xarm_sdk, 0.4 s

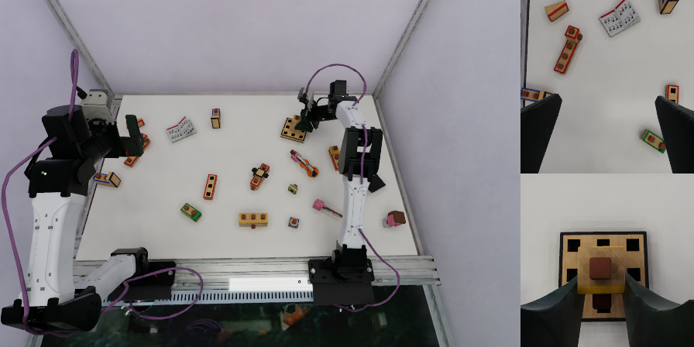R 553 -213 53, 28 81 -51, 94 -33 -2, 31. L 289 299 322, 87 -4 -50, -5 -100 0, 87. Camera -154 -36 928, 48 -3 -88, -2 -100 2
right.set_servo_cartesian([552.5, -213.5, 53.3, -177.7, -59.2, 68.5])
right.set_gripper_position(302)
left.set_servo_cartesian([289.0, 299.1, 321.7, -180.0, -60.2, -2.6])
left.set_gripper_position(845)

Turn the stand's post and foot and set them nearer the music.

right.set_servo_cartesian([555.9, -214.0, 103.0, -177.9, -57.8, 63.3])
right.set_gripper_position(0)
left.set_servo_cartesian([289.0, 299.1, 321.8, -179.9, -60.2, -2.7])
